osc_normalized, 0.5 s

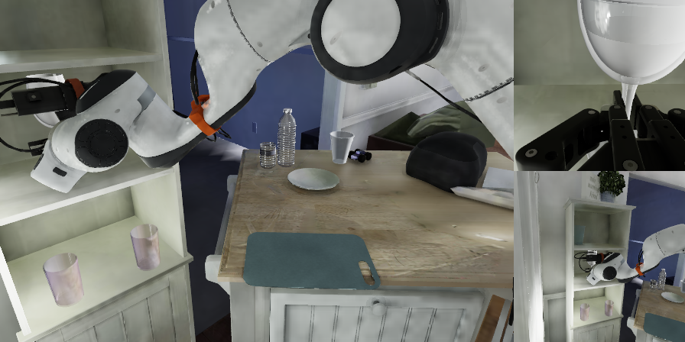R 880 236 254, 96 -14 -24, -14 -99 1, 10. Camera 87 479 496, 61 -68 -40, -74 -67 0

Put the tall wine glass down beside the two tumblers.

[-0.382, 0.059, 0.011, 0.001, -0.001, 0.002, 1.00]
